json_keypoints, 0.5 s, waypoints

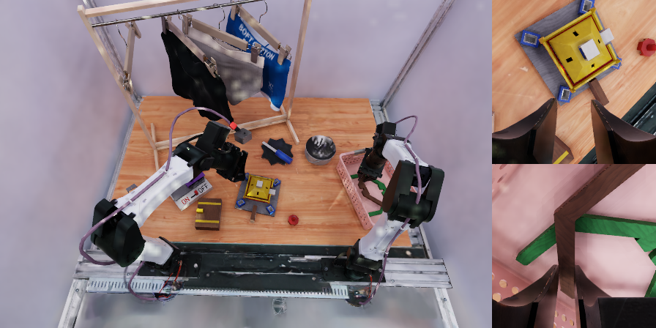R 331 -394 38, 19 -11 -97, -46 -89 1, 14. L 263 76 176, 33 -58 -74, -64 -72 28, 33. Camera -165 40 956, 51 2 -86, 2 -100 -1
{"right": {"points": [307.5, -380.7, 155.3, 338.6, -378.8, 38.2, 323.0, -408.8, 38.5]}, "left": {"points": [223.9, 145.6, 264.8, 246.8, 56.6, 183.3, 280.2, 94.5, 168.4]}}

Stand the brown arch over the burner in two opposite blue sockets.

{"right": {"points": [304.3, -371.7, 235.2, 337.7, -371.3, 119.5, 328.3, -388.8, 118.4]}, "left": {"points": [200.4, 67.4, 252.6, 238.8, -36.0, 198.8, 267.9, 0.2, 175.1]}}
